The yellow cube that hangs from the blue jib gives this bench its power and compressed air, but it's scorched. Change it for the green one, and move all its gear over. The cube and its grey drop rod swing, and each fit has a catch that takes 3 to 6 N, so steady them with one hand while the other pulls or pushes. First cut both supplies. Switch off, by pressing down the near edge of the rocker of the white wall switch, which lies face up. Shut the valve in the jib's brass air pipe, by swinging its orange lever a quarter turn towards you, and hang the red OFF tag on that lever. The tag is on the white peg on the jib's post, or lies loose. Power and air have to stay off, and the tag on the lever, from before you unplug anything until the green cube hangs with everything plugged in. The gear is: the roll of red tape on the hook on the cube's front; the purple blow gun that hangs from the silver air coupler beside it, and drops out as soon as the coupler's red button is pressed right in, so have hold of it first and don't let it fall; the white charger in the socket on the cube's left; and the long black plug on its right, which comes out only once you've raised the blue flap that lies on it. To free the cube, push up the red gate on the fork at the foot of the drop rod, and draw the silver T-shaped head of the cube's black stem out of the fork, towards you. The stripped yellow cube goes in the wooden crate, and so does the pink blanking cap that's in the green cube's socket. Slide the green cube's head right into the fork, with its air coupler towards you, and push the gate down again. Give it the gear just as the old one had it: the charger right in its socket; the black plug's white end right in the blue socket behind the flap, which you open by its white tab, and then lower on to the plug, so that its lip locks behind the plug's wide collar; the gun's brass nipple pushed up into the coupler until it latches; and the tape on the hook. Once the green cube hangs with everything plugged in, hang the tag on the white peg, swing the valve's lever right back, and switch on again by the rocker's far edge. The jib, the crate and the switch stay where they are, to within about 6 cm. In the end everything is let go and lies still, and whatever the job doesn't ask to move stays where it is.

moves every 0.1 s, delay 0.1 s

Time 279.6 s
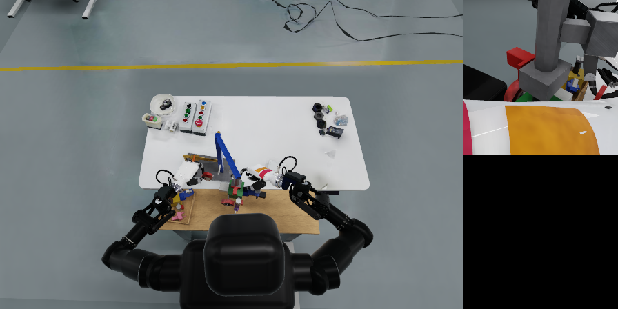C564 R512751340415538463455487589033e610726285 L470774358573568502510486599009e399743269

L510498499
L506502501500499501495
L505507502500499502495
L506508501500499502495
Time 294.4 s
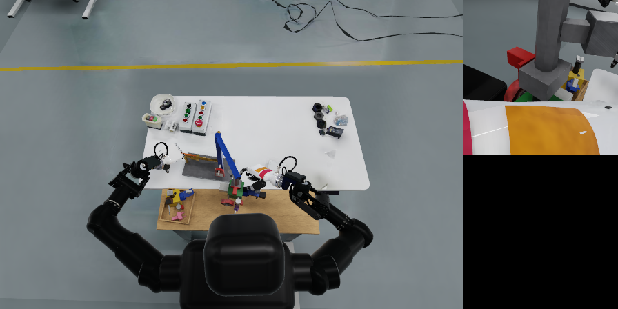C564 R512751340415538463455487589034e610726285 L433775372496599486558514580089e394707292

L499473491
L497490498
hold
hold
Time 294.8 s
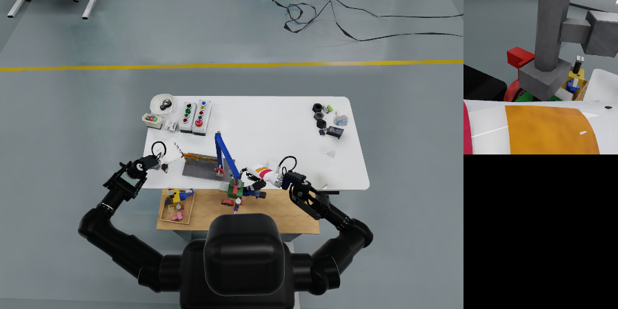C564 R512751340415538463455487589034e610726285 L433768370496599487558513580089e392703289

hold
R512502509501500495512
R523503518502500490512
R528502524503500488507
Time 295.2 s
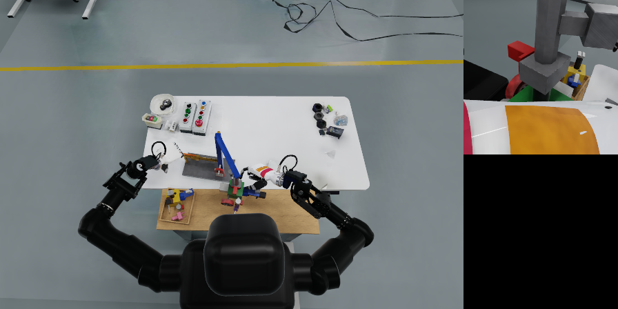C564 R517752343418544463454490588041e610724286 L433768370496599487558513580089e392703288

R519500517502500492500
R519501517502500492514
R524503519503500490514
R528502524503500489508
